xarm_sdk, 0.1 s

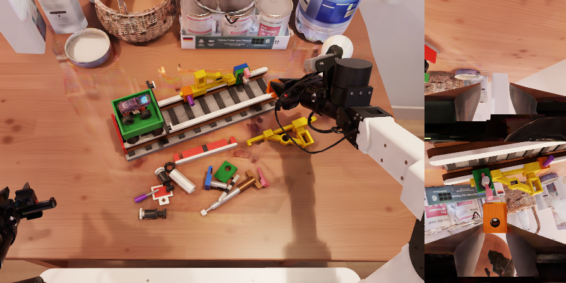R 464 -159 155, 65 60 -47, -54 80 28, 24. L 204 351 147, 78 21 -59, -26 96 0, 35. Camera 3 -4 784, 45 -2 -90, 2 -100 3
right.set_servo_cartesian([463.8, -159.4, 154.8, 149.2, 56.8, -172.5])
right.set_gripper_position(231)
left.set_servo_cartesian([203.6, 351.4, 146.5, 180.0, 53.6, -164.8])
left.set_gripper_position(340)

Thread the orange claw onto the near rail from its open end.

right.set_servo_cartesian([489.3, -183.0, 141.1, 160.1, 66.2, -168.4])
right.set_gripper_position(110)
left.set_servo_cartesian([205.4, 349.6, 150.2, 180.2, 54.4, -165.3])
left.set_gripper_position(335)
